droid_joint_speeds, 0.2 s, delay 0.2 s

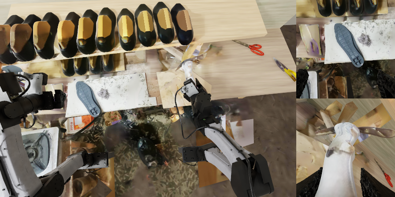R joints 13 69 23 27 15 -36, 365 -271 157, 95 -5 -31, 17 -76 63, 48. L joints 13 76 99 -84 7 11, 273 353 316, 49 0 -87, -1 -100 -1, 94. Camera 67 -20 878, 30 -2 -96, -6 -100 0

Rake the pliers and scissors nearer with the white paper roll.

[-0.37, 0.18, 0.11, 0.05, -0.06, 0.04, 0.95, 0.00, 0.00, 0.00, 0.00, 0.00, 0.00, 0.00]
